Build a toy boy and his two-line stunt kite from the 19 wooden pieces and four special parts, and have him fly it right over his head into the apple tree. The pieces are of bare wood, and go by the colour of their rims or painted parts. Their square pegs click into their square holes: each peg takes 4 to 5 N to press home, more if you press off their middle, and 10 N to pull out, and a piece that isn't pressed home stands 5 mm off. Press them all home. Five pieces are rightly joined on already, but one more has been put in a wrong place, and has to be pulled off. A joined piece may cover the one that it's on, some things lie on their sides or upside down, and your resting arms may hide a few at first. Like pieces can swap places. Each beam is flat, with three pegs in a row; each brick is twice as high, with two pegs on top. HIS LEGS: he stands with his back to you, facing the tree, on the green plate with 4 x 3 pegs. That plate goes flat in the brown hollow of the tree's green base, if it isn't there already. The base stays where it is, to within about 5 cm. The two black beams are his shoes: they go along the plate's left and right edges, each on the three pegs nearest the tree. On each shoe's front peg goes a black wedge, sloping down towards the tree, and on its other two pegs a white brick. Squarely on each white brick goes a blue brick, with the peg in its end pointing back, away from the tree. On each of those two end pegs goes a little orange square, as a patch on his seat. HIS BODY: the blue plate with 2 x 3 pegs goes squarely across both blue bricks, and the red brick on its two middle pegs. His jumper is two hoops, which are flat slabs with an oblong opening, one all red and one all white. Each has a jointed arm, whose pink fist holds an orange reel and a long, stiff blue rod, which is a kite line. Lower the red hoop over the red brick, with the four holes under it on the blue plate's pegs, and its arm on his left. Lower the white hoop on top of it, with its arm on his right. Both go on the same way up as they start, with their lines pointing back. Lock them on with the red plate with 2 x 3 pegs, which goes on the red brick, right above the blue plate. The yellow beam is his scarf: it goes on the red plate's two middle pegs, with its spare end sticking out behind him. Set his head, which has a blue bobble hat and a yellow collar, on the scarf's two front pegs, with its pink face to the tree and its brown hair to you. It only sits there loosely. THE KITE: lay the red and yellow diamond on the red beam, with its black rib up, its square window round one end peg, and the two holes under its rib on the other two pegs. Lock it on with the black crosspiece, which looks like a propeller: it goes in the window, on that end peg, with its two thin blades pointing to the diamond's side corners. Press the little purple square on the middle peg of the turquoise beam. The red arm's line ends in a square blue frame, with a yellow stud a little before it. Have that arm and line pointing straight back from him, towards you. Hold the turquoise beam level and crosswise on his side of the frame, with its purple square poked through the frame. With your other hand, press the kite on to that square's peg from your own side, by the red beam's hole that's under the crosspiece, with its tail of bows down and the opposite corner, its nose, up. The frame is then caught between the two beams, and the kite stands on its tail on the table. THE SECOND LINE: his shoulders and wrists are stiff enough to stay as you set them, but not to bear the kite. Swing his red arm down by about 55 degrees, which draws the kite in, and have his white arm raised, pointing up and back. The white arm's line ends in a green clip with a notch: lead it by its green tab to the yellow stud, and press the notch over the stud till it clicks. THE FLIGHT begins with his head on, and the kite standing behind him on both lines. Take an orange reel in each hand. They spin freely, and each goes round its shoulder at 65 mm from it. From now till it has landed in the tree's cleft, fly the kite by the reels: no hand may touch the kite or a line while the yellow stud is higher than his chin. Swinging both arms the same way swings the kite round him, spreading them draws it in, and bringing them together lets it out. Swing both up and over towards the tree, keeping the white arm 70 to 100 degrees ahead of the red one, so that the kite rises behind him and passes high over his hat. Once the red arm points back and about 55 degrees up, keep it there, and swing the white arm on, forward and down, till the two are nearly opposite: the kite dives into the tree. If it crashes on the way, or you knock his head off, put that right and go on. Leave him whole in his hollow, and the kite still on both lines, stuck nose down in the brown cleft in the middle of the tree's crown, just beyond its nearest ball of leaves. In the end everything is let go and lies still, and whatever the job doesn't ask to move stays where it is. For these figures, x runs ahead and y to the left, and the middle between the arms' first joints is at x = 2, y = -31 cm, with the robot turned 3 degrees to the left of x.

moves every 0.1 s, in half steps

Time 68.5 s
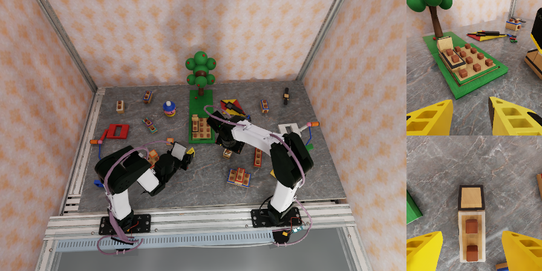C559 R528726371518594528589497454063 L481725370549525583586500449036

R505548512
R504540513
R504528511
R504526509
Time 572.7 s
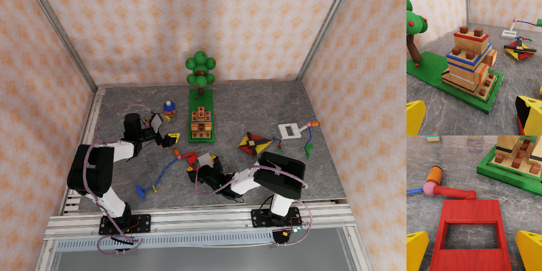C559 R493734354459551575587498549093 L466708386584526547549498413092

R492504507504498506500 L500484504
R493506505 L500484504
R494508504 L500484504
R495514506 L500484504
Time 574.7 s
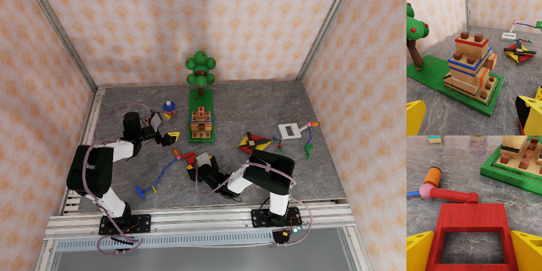C559 R490737356456549575586500550078 L466706386585525547548500412092

R504504497
R504504497
R504504497
R504504497
R504504497
R505504498
R505504498
R505504498
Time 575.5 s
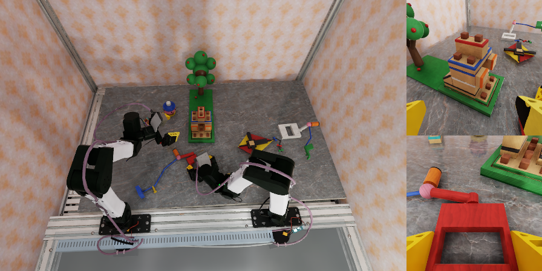C559 R490737356456548576586500550078 L466706386585525547548500412092

R505504498
R504504497
R504504497
R503504499
R503466504501500503490
R500426509502500510490
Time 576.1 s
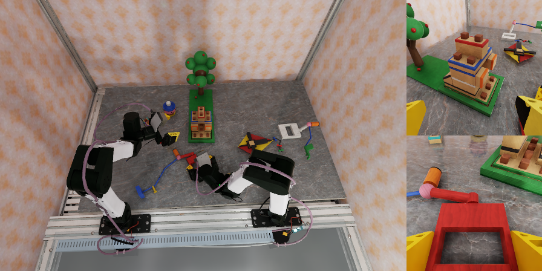C559 R491736356456548575586500550078 L466706386585525547548500412092

R528418516499502511490
R552418521496504512490
R563450518494504504490
R575480506487500498490
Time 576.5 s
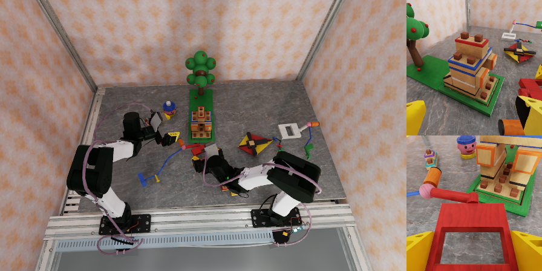C559 R498724361455544578588507547078 L466706386585525547548500412092

R578492496486498497490
R583488495487498500490
R581484489488498505490
R581484485489498508490
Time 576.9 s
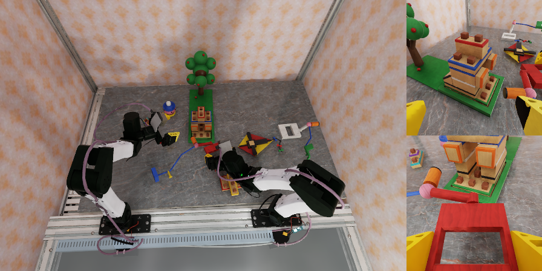C559 R513722362457548577590512543078 L466706386585525547548500412092

R577490480487496507490
R564484478490492511490
R555480476491490513490
R513448488496480518490
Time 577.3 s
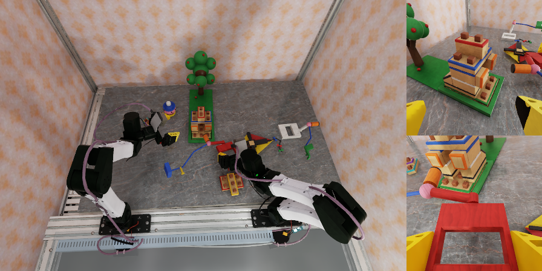C559 R525719361455546577589519541078 L466706386585525547548500412092

R472420502499472520490
R441398511503464521490
R428372518508462524490
R432362515512460526490
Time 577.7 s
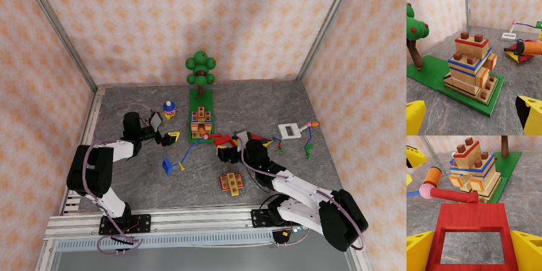C559 R519705364442540571581528551078 L466706386585525547548500412092

R439364510513460524490
R446362500513460522490
R451356496516460521490
R456352489519458521490
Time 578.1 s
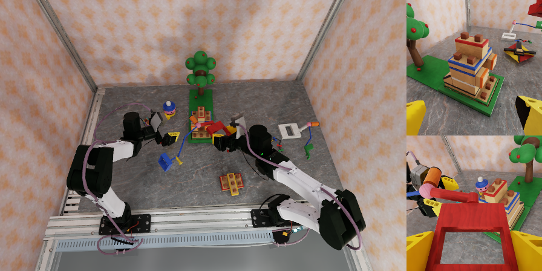C559 R512686368427527563568532566078 L466706386585525547548500412092

R461350485520458519490
R467352477521458517490
R471350468521458517490
R479352461521456515490
